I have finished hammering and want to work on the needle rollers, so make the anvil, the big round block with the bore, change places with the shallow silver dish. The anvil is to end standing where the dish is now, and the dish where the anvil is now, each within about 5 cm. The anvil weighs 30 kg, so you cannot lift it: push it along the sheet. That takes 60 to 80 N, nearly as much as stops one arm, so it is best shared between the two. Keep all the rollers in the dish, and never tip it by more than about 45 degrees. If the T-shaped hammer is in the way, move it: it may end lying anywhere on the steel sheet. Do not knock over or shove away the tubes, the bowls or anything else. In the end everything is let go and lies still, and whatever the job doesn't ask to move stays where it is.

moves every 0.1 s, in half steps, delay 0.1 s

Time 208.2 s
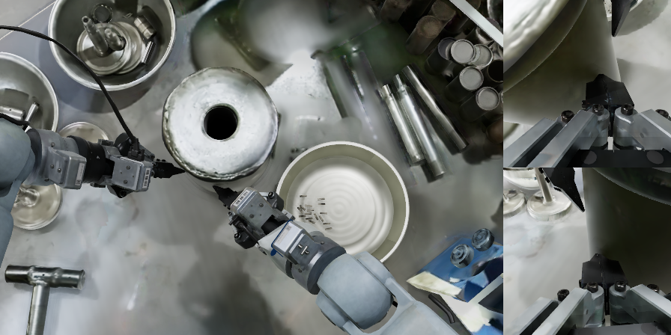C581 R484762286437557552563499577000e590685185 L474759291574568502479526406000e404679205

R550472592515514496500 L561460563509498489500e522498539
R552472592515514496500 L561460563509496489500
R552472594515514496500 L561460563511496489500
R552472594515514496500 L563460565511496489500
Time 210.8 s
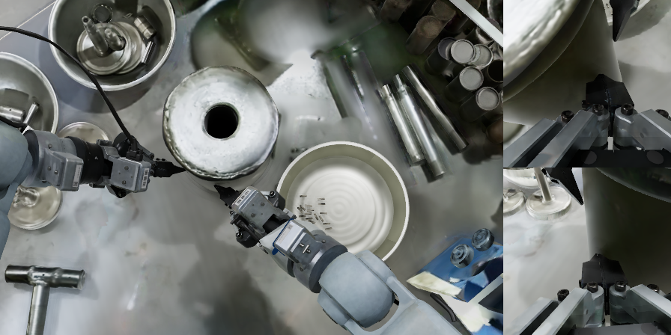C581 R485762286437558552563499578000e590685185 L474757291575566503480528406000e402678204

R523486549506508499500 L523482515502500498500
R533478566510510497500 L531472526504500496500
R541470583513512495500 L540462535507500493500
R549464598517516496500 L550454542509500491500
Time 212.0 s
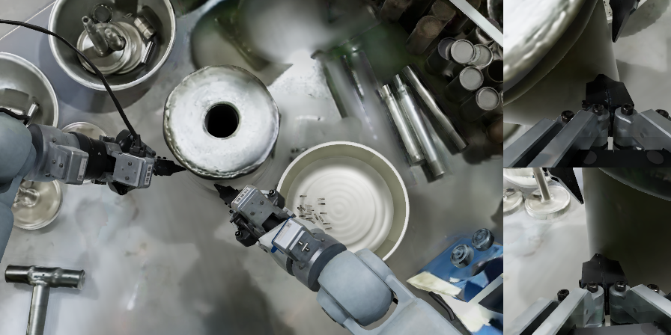C581 R485762286437558552563499577000e590685185 L474757291573568501478525406000e403678206

R559460619518516498500 L560450559511496487500e517496532
R561460619518516498500 L562450561511496487500
R563460622517516496500 L563450563511496487500
R563460624517516496500 L563450565509496487500
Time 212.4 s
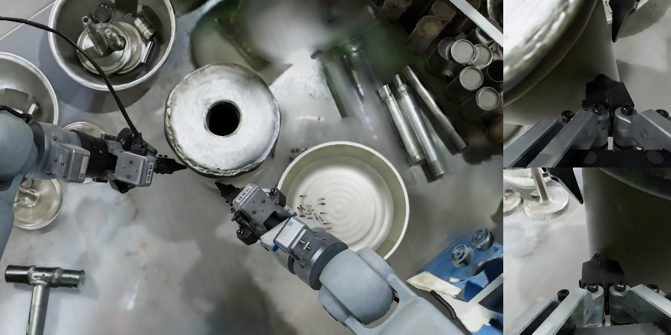C581 R485762287437558552563499577000e590685185 L475757292573568501478525406000e403678207

R549470598517514496500 L549462550509496487500
R500500500500500500500 L500500500500500500500
R500500500 L500500500
R509494525 L513488511
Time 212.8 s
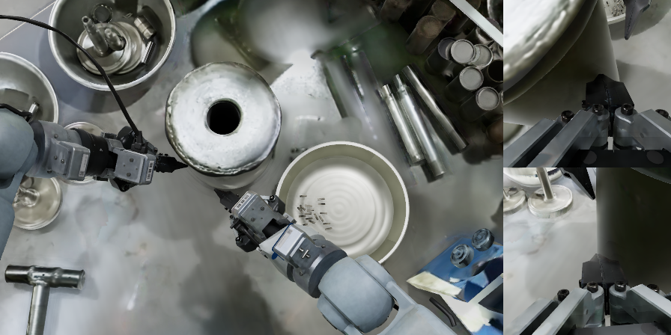C581 R485762285438558553564499577000e591684184 L475757293573568501478525405000e403677208

R508498515 L511488511
R506502505 L511490511
R506502503 L511490511
R512498517502500500500 L520484516504500496500
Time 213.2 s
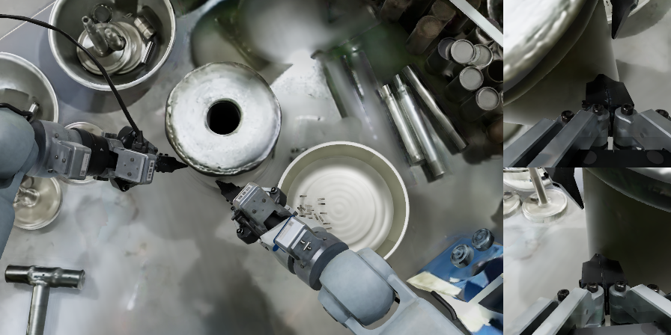C581 R486761288438557553564498577000e591685185 L475757293573569501478524405000e403677208

R519494532504502500500 L528478519505500494500
R527486549506506499500 L539468530507500493500
R537478568508510497500 L548456540509498491500
R545470583513512495500 L557448549511498487500
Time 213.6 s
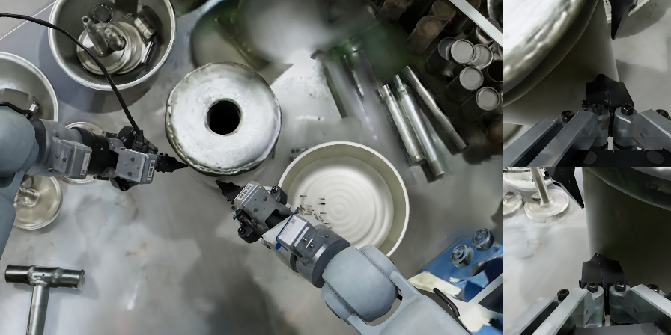C581 R485761288436557552563500578000e591685186 L475757293572569500478524405000e403677208

R551464598515514496500 L566440558516498486500
R555462605517514496500 L568436562516496484500
R558460611517516496500 L573432564514496483500
R558458611517516496500 L573434566514496483500
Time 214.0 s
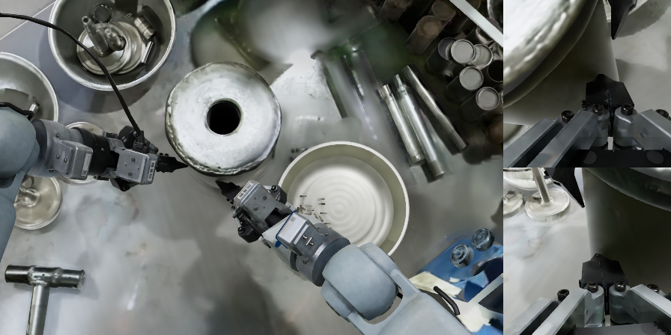C581 R485761288436558551563500578000e591685186 L475757293572569501478524406000e403677208

R558460611517516496500 L573434566514496483500
R560460613517516496500 L573434566514498483500
R558460613517514496500 L573436568514498485500
R500500500500500500500 L500500500500500500500
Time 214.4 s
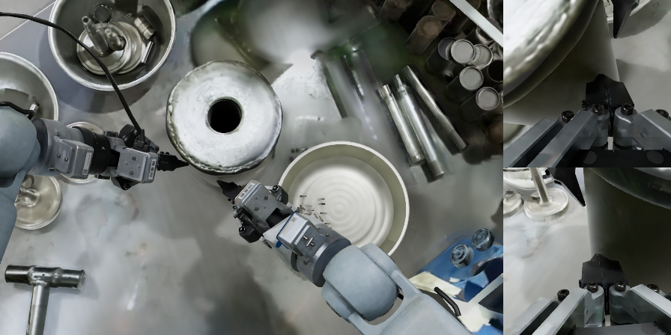C581 R486761288437558551563500578000e591684186 L475757293572569501478524406000e403677208

R500500500500500500500
R504496515 L502492498
L502492498
R500504496 L502494500e500502496
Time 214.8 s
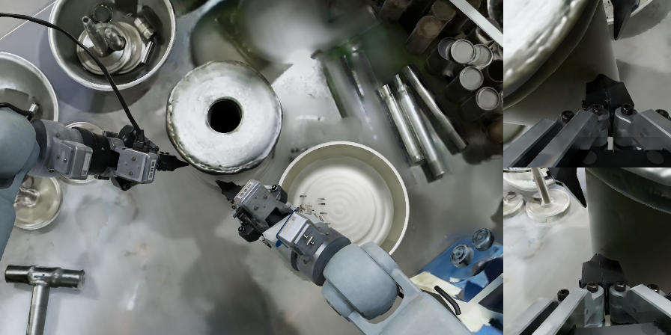C581 R486761288436558551562500578000e591684186 L476756293573569502478525406000e402677207

R500504496
R500504496
R509502513502502500500 L509494505
R517498528504504498500 L519490510502500498500
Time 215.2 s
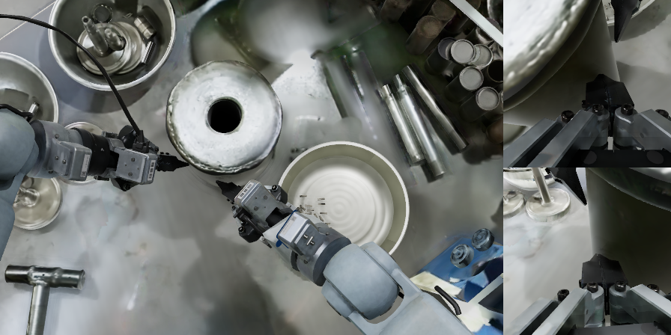C581 R486761288436558551562500578000e591684187 L476756293573568502479525406000e402677207

R523490545506506497500 L528480521507500495500
R530480560510510497500 L539468530507498491500
R538472577513512495500 L546460539509498489500
R546466592517514496500 L555450548511498487500
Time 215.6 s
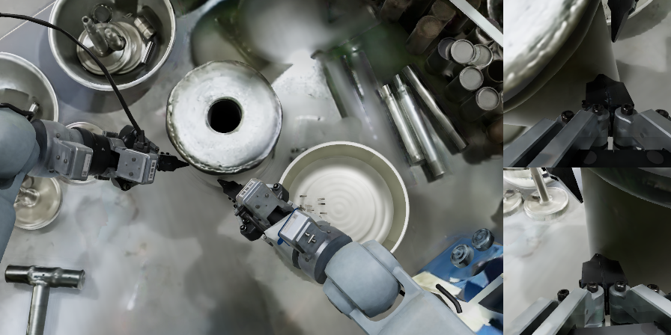C581 R486762288436558550562500578000e591684187 L476756293572569502478525406000e403677207

R547464598517516496500 L559448551511496487500
R551462604519516496500 L562444555511496487500
R553462604519516496500 L562446557511498487500
R553464604519516496500 L562446557511498487500
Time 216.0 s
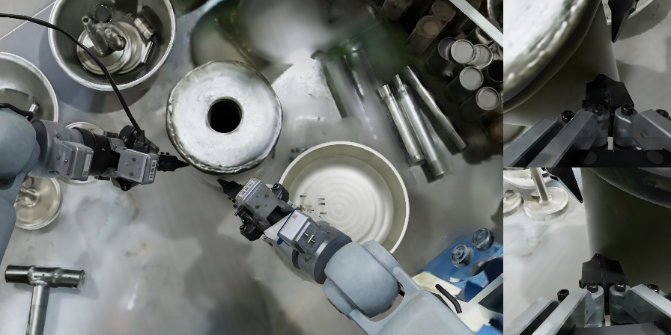C581 R486762288437558551562500578000e591685187 L476756293572569502478525406000e403678207

R553462606517516496500 L564446559512498485500
R553462606517516496500 L564446559512498485500
R554462609517516496500 L564446561511496487500
R554462609517514496500 L566446562511496487500
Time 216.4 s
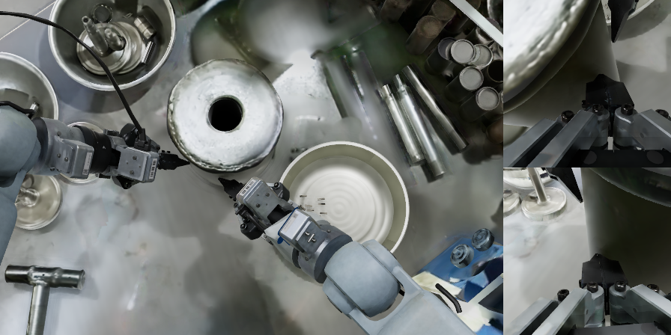C581 R487762289437558551563500578000e591685187 L476755293573568502478526406000e403678208

R500500500500500500500 L500500500500500500500
L500500500500500500500
R502496504 L499500506
R502496504 L488502497
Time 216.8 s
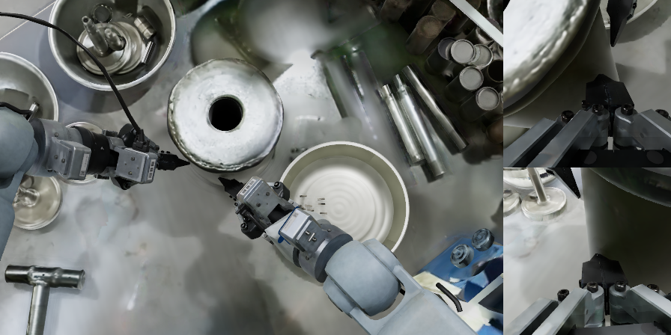C581 R487762289437558551563500578000e591685187 L476754293573568502478527406000e403678207

R502496504 L489506495
R502496504 L494506495
R506494517504502500500 L504498500
R513492528506504499500 L511488507500498500500
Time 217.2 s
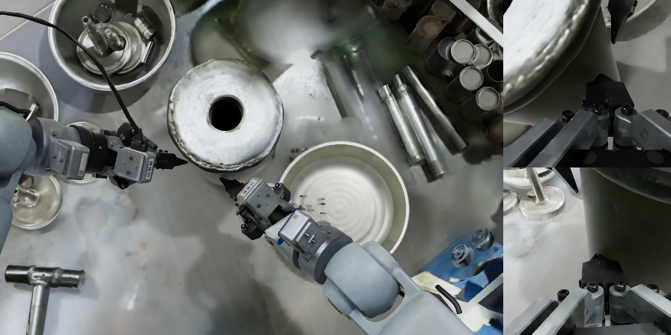C581 R487762289437558552563499577000e591685187 L475754294573568502478527406000e402677207

R521484547508506499500 L521480514502498496500
R531476566510510497500 L527472525505498494500
R537468581514512498500 L534464534507498493500
R546462596517514496500 L544456541509498491500
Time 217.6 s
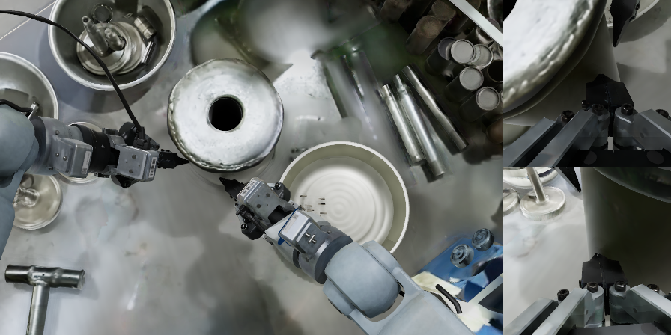C581 R487762289437558552563499578000e591685187 L476754294572569502478525406000e403678207

R549460602519516496500 L545454545509496489500
R552458608519516496500 L549450548509496487500e508496523
R552458608519516496500 L549450550511496489500e507494525
R552458610517514496500 L551452550511498489500
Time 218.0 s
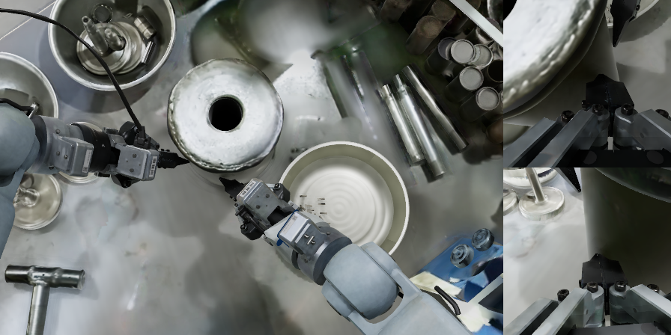C581 R487762289438558552564499577000e591685186 L476754294572569502479525405000e402677207

R552458610516514498500 L551452552511498487500
R552458610516514498500 L551452552511496487500
R552458610516514498500 L551452552509496487500
R554456613516514498500 L550452554509496487500
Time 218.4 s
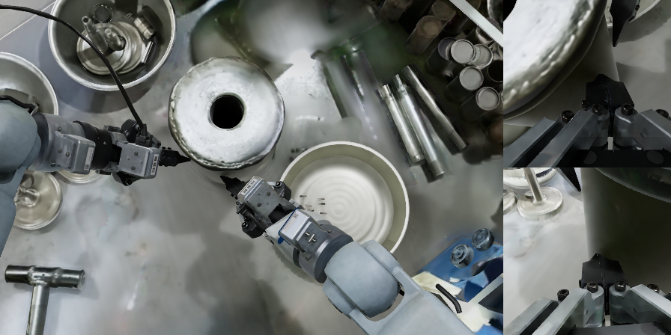C581 R487762290438558552564498577000e591685187 L476753295572570502478525406000e402677208

R556458615517514496500 L552452556511496489500
R556458615519514496500 L554452556511496489500
R557456617518516498500 L556452559511498489500
R557456619516516498500 L556452561511498487500
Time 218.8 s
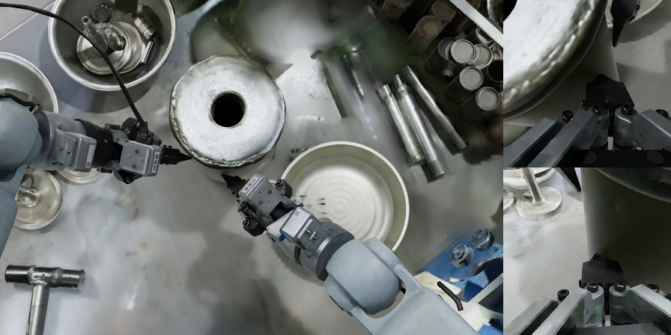C581 R488762290438558552563498577000e591685188 L477753295572570502478525405000e403677209

R546466594517514496500 L543464545511496487500
R500500500500500500500 L500500500500500500500
R500500500 L500500500500500500500
R510494519 L511488511
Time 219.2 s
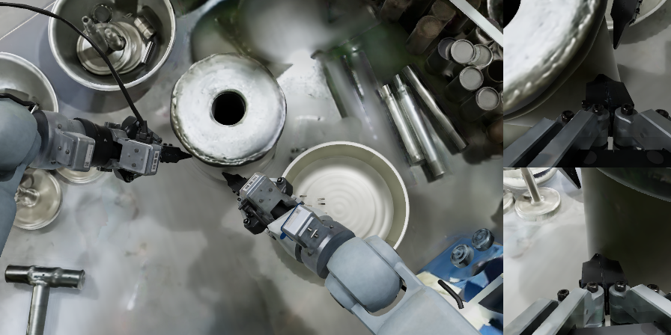C581 R488762291438558552563498577000e591685188 L477753296573569502479526406000e403677209

R510492519 L509490509
R510492519 L509490509
R510492519 L509490509
R510494519 L509490509
R510494519 L509498507504500496500
R510492519 L508506505505498494500
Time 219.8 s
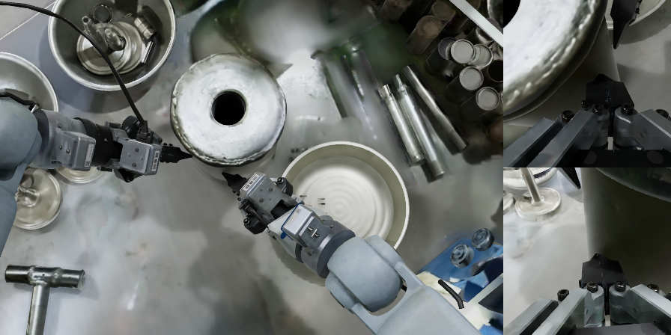C581 R488762291437558552563499577000e591685188 L477753296573569502478526406000e403677209

R510492519 L510530503507496493500
R510492519 L512550499507496491500
R510492519 L516548500505498492500
R500500500500500500500 L500500500500500500500
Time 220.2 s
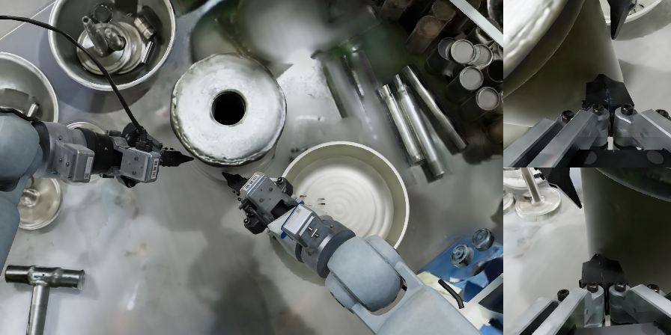C581 R488762291437558552563499577000e591685188 L477758296575566506480531407000e404678208

L500500500500500500500
L500510498
L498508496
L498506498
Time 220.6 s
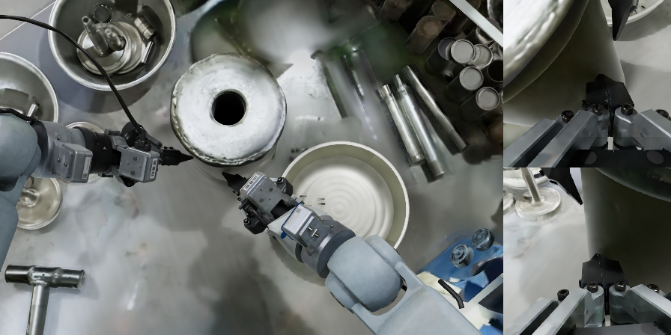C581 R488762291437558552563499577000e591685188 L477757296575566506480532407000e404678207

L498506498
R506498515502502500500 L508504503
R511500525504504498500 L515504508
R521490545506506499500 L524488519
R529480562510508497500 L533472532500498496500
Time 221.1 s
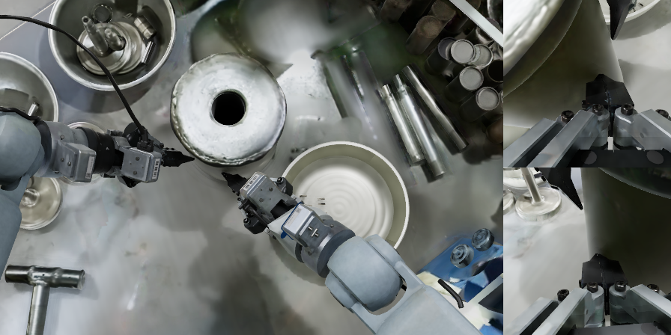C581 R488763291437558552563499578000e591685188 L477759296574567505479530407000e405678208

R538472579512512497500 L542460539503498494500
R546464594517514496500 L549452548505496492500
R549462598517514496500 L553448552509496491500
R553460606517516496500 L556446555511498489500
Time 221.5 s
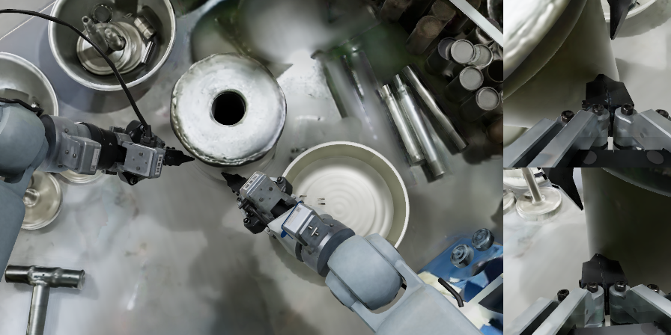C581 R488763291437558551563500578000e591685188 L477759296572569502479526406000e405678210

R553460606517516496500 L556446557511498489500
R551460606517514496500 L554446554509498489500
R500500500500500500500 L500500500500500500500
R500500500
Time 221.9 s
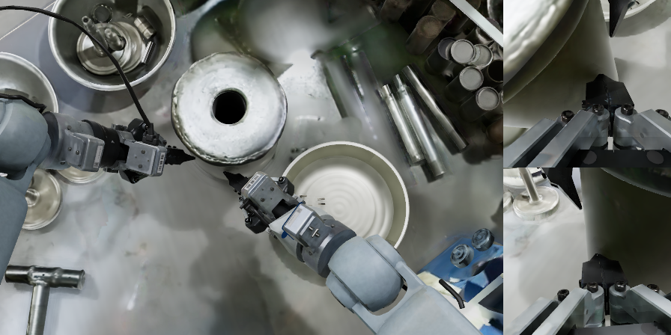C581 R489762291438558552564499577000e591685188 L478759296571570502478525406000e406678211

R501494510 L500494496
R498496504 L502494498
R500496504 L502496500e500502498
R500496504
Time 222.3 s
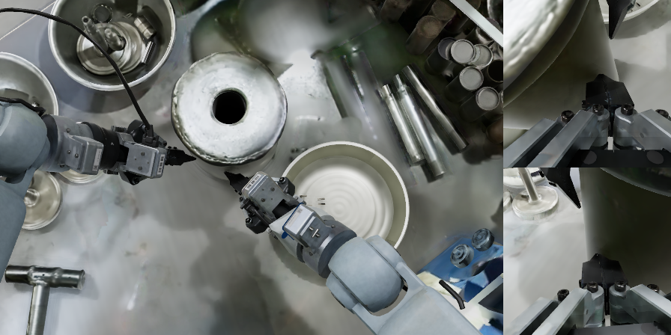C581 R489762291438558553564498577000e591685188 L478758296572569503479526406000e405678210

R500496504
R504496517504502500500 L507498507
R509496527506504499500 L515496514502500498500
R517488546508506499500 L525484525505498494500
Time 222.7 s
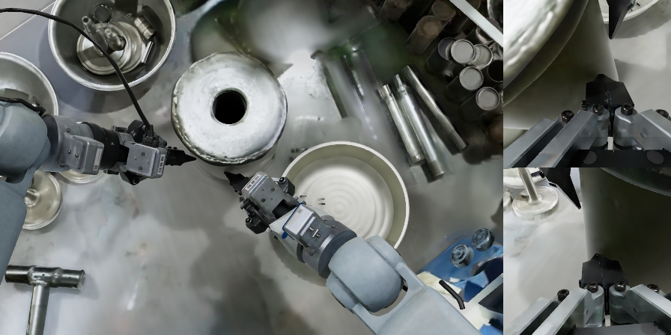C581 R489763291438558553564498577000e591685188 L478759296572569502478526406000e405678210

R525476563510508499500 L534470536507498493500
R534468578512510497500 L544458543509498491500
R542460593516514498500 L553448552511496487500
R545458600516514498500 L556446557511496487500
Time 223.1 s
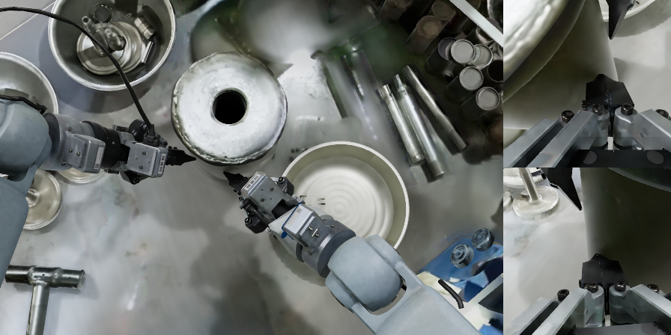C581 R488763291438558552564499577000e591685188 L478759296572570502478525406000e406678210

R547454606518514498500 L560442561512496485500
R547456604516514498500 L558444559512496485500
R500500500500500500500 L500500500500500500500
L500500500
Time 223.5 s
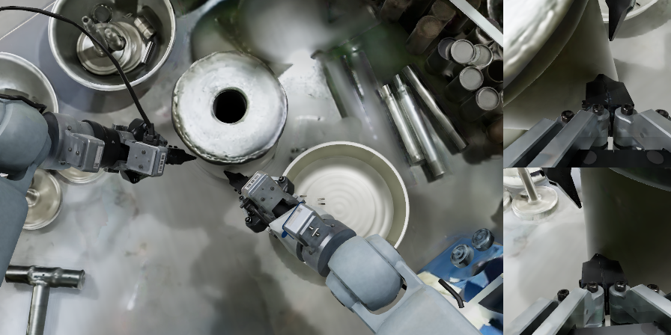C581 R489763292438558553564498577000e591685188 L478758296572569502478525406000e406678210

R500496502 L502500498
R500496502 L489504493
R502496504 L489506493e496500496
R500496504 L494504495
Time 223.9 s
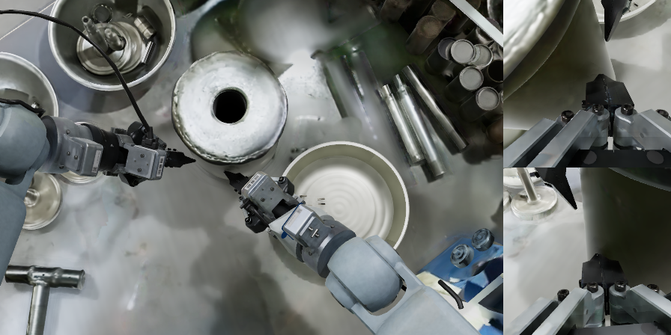C581 R489763292438558553564498577000e591685188 L478758295572569502478526406000e405678209

R500496504 L494504495
R500496504 L494504497
R506496517504502500500 L501506506
R511494527504504498500 L510504517500500500500
R519486546506506499500 L519488528504498496500
R527476563510508497500 L525476533507496495500
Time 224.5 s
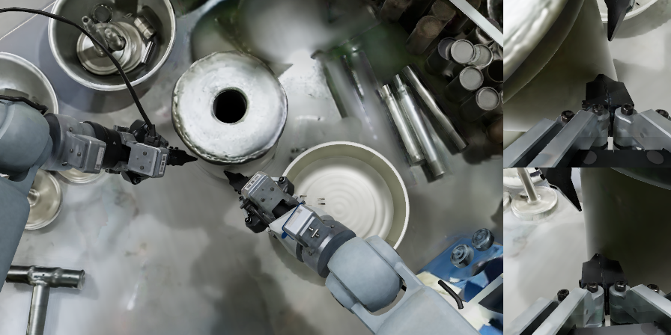C581 R489763292438558553564498577000e590685188 L478759296572569502478525406000e406678210

R536466578512510497500 L534464542509496493500
R544460595516514498500 L543456551509496489500
R547458600516514498500 L546452553511496489500
R549454606517514496500 L548448558511496487500
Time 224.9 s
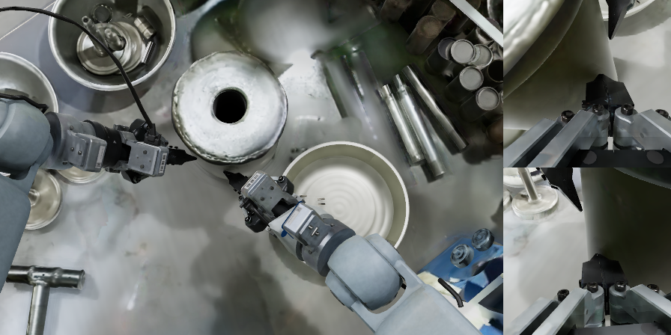C581 R488763292438558552564499577000e590685188 L478760296571570501478525406000e407678211

R550456608517514496500 L550448558511496487500
R550456608518514498500 L550450560511494487500
R500500500500500500500 L500500500500500500500
L500500500500500500500
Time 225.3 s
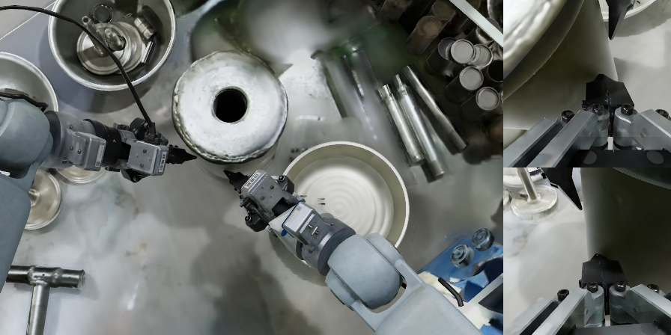C581 R489763292438558552564498577000e590685188 L478759296572570501478525406000e407679211

R500496502 L500494498
R500496502 L500494498
R500496504 L500496500e498500496
R500496504
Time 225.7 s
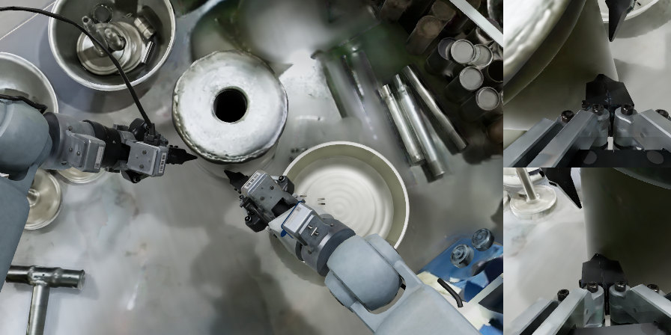C581 R489763292438558553564498577000e590685188 L478759296572569502478526406000e407678210

R500496504
R500496504
R506494515504502500500 L509498509502500498500
R511494527506504501500 L516498516
R519486544508506499500 L525486525505498494500
R529476564510508499500 L536468536507496491500
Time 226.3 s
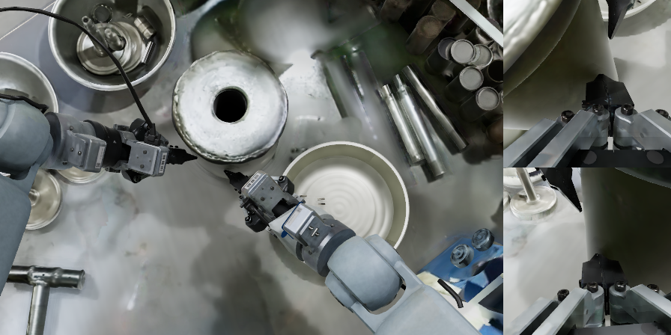C581 R489763292438558553564498577000e590685188 L478760296572570502478526406000e407679211

R536468578512510497500 L545458545509496489500
R544460593514512498500 L552448554511494487500
R547458600516514498500 L556444559513494487500
R551456606516514498500 L559442563514496485500
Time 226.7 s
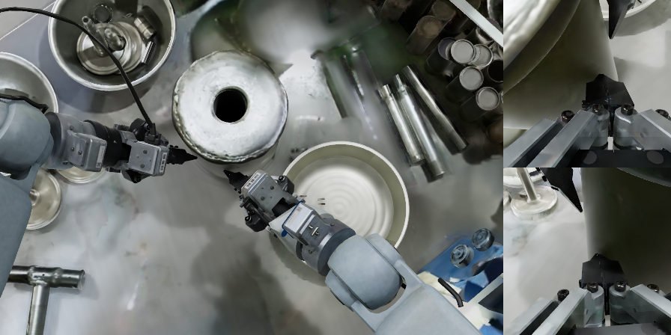C581 R489763292438558553564498577000e590685188 L478760296572570502478525406000e408679211

R551456606516514498500 L559442563514496485500
R551456606516514498500 L559442563512496485500
R551456606516514498500 L559442563512494485500
R500500500500500500500 L500500500500500500500
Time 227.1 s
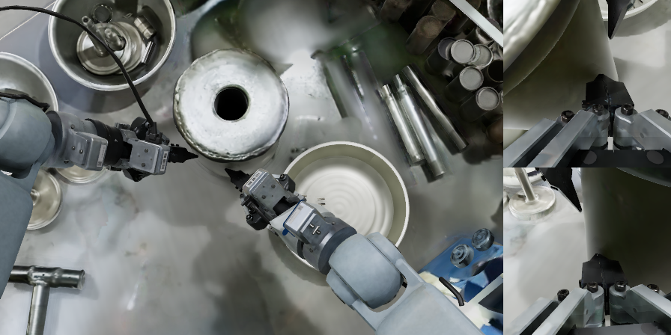C581 R489763293438558553564498577000e590685188 L479760297572569502478526406000e408679211

L500500500500500500500
R505496509 L520486520504498496500
R500496500 L515486512
R500494500 L498492498
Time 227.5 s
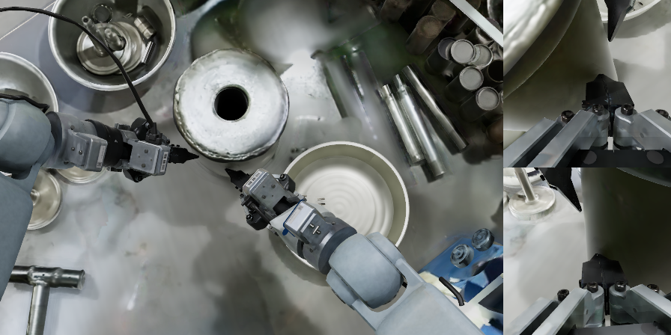C581 R489763293438558553564498577000e590685188 L479759297572569502478526406000e408679210

R500496502 L498494496
R500496502 L496498496
R500496502 L498500498
R504496515502502500500 L505502509500498498500
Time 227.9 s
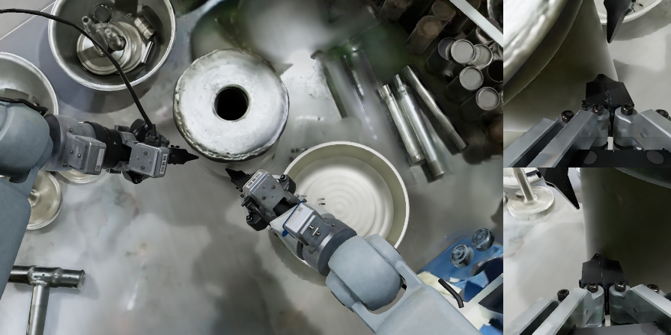C581 R489763293439558554564497576000e590685188 L479758296573569503478527406000e407679209

R509494525504502500500 L512500517
R519486544506504499500 L521488525502498496500
R527476561508508499500 L530472536507498493500
R536468576512510497500 L540460543509498491500
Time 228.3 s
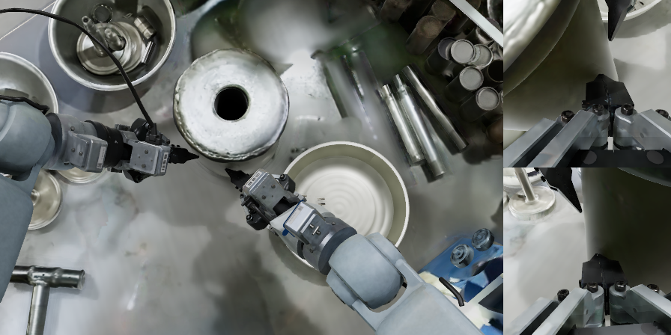C581 R489763293438558553564498577000e590685188 L479760297572569503479526406000e408679210

R542460591514512498500 L547450551511496489500
R546458598514514498500 L550446556513496489500
R549456604516514498500 L554444560513496487500
R549456604516514498500 L554444560513496487500
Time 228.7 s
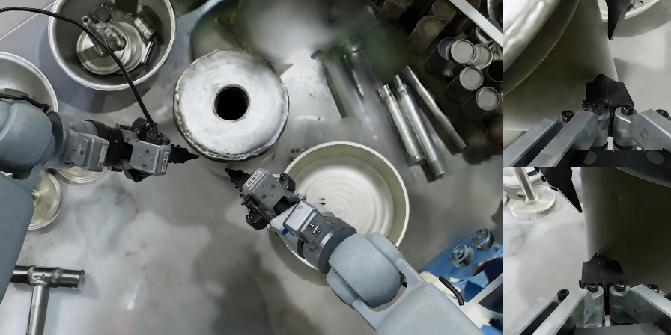C581 R489763293438558553564498577000e590685189 L479760297572570502478526406000e409679211

R551456604516514498500 L556444561511496487500
R551456606516514498500 L555444563511496487500
R551458606514514498500 L555446563511496487500
R500500500500500500500 L500500500500500500500
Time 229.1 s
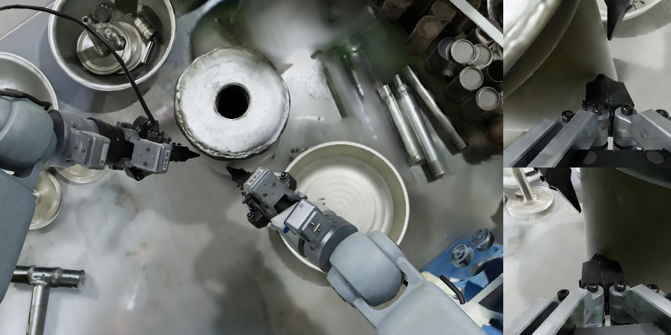C581 R490763293438558553564498577000e591685189 L479760297572570502478526406000e409679211

L500500500500500500500
R505496509 L515486514
R505494509 L511488509
R505494509 L500494502e498500498
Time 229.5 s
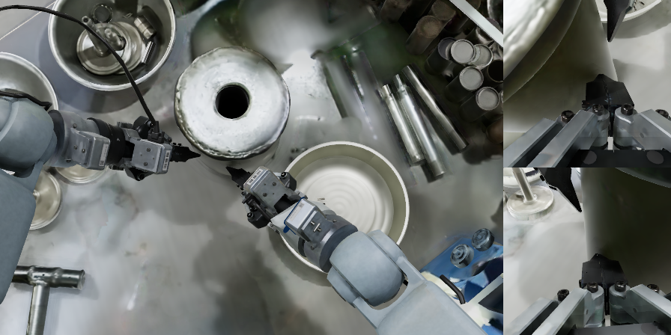C581 R490763293438558553564498577000e591685189 L480759297572569502478526406000e409680211

R505496509
R505496509
R505496509
R510494521 L509498511
R517494532504504498500 L516498520502498496500
R525484551508506499500 L525486531507498495500
